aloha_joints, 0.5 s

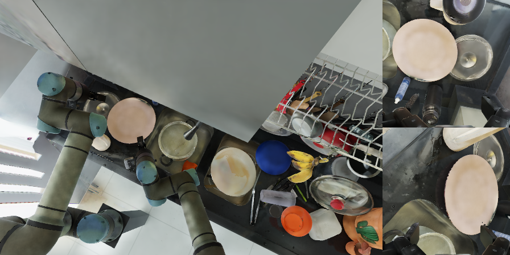R joints 134 -66 104 -162 -88 94, 408 298 144, 37 43 -82, 63 53 56, 87. L joints 103 -94 98 -112 -91 1, 493 553 336, 29 6 -96, -21 98 0, 87. Camera 261 -32 1358, 27 13 -95, 43 -90 0
[1.792, -1.640, 1.711, -1.948, -1.583, 0.023, 1.00, 2.345, -1.148, 1.811, -2.833, -1.528, 1.647, 1.00]

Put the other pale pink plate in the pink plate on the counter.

done
